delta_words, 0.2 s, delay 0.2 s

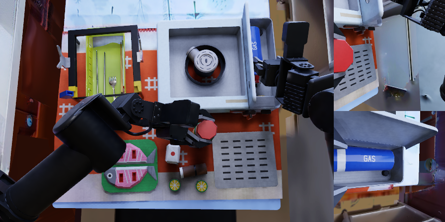R 258 740 276, -2 81 58, 100 0 3, 56. L 79 670 79, 81 58 -13, -16 0 -99, 46. Camera 843, -2 98 19, 100 2 0

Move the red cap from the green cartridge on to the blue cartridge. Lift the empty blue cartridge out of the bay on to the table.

R right 4 down 5 away 4 tipnear 2 ccw 1 tipleft 12 open 1 L right 0 close 45
